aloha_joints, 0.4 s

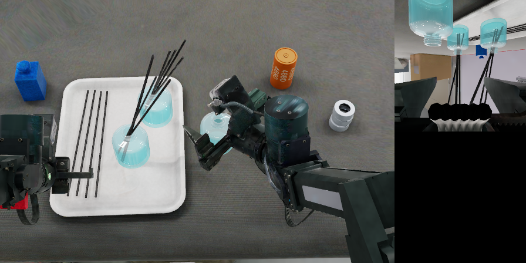R joints 14 122 68 37 -30 -10, 516 -18 144, 64 71 -30, -74 67 1, 82. L joints -5 107 61 -12 -3 -1, 433 250 75, 50 1 -87, -1 100 0, 13. Camera -3 -9 879, 55 1 -83, 1 -100 0
[-0.082, 1.875, 1.065, -0.209, -0.045, -0.016, 0.15, 0.252, 2.138, 1.193, 0.648, -0.528, -0.179, 0.94]

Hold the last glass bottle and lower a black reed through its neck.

[-0.260, 2.007, 1.058, -0.088, -0.139, -0.178, 0.15, 0.093, 2.300, 1.176, 0.790, -0.696, -0.261, 0.96]
